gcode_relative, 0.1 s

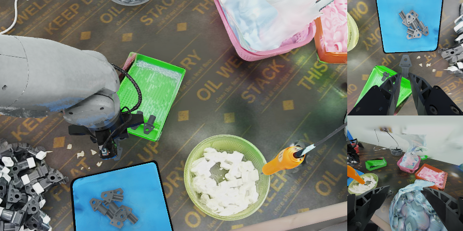R 257 -508 298, 71 40 -58, 51 -86 3, 79. L 333 92 103, -1 1 -100, -8 100 1, 15. Camera 92 -20 824, 37 -3 -93, -9 -100 0

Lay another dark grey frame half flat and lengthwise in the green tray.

T2 G91 G1 X25.3 Y-4.1 Z-5.8 A-0.1 B-0.2 C-7.4 S0.0
